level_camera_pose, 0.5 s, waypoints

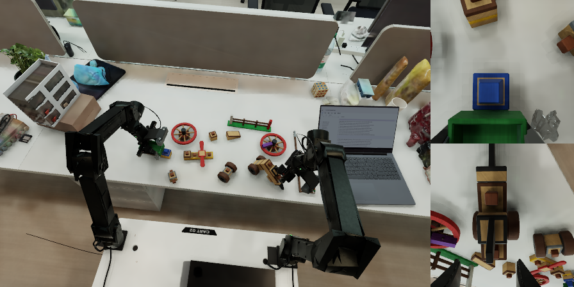R 266 748 358, -28 92 28, -71 0 -70, 44. L -221 837 485, 49 86 -12, -24 0 -97, 52. Camera 888, 2 85 52, 100 -2 0
R566687339472592528429500430044 L445709371549586488476500403052

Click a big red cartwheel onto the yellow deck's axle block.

R567687339472592528429500430045 L453694370549587497487503401010
